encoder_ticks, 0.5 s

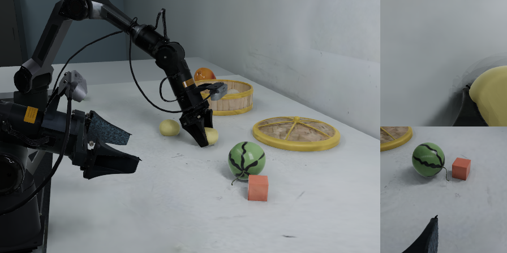R joints 2 0 1 -5 24 8, 175 -305 126, 93 -2 -37, -3 -100 -3, 100. L joints -38 127 -92 -2 33 2, 412 -29 15, 33 -27 -90, -63 -78 0, 44. Camera 106 -856 356, 29 90 -33, 95 -30 0
2068,2053,2061,1987,2322,2134,100,1617,3491,997,2030,2427,2069,44

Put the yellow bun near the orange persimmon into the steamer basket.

2068,2053,2061,1987,2322,2134,100,1633,3442,952,2023,2511,2086,0
